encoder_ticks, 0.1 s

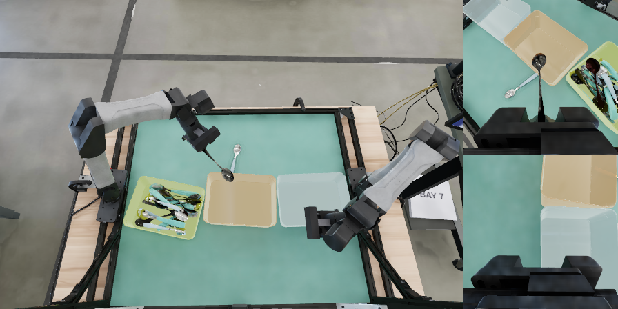R joints 39 77 43 -44 20 39, -122 -286 61, 12 38 -92, 99 1 13, 26. L joints 35 104 83 -60 29 79, 147 129 126, -35 -36 -86, -64 77 -6, 13. Camera -297 19 1019, 42 0 -91, -1 -100 -1
2490,2919,2536,1543,2280,2488,26,2446,3237,2992,1366,2380,2951,13

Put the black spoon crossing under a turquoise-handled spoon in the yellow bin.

2481,2935,2537,1550,2272,2477,26,2419,3109,2856,1423,2344,2824,0
